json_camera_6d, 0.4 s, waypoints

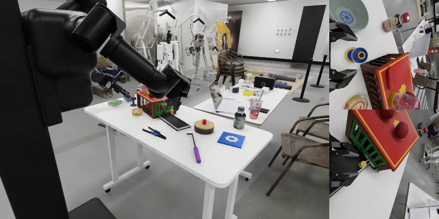R 51 -10 1298, -4 44 90, 98 21 -5, 40. L -278 -109 1548, 74 53 41, 25 35 -90, 70. Camera 542, 0 -93 -36
{"right": {"position": [0.051, -0.010, 1.298], "rotation": [0.209, -0.874, 0.439, 0.977, 0.207, -0.054], "gripper": 0.040}, "left": {"position": [-0.278, -0.109, 1.548], "rotation": [0.623, -0.771, -0.129, 0.250, 0.353, -0.902], "gripper": 0.070}}

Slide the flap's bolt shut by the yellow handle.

{"right": {"position": [0.049, 0.008, 1.342], "rotation": [0.207, -0.874, 0.439, 0.977, 0.205, -0.053], "gripper": 0.039}, "left": {"position": [-0.278, -0.109, 1.549], "rotation": [0.624, -0.771, -0.129, 0.249, 0.352, -0.902], "gripper": 0.070}}
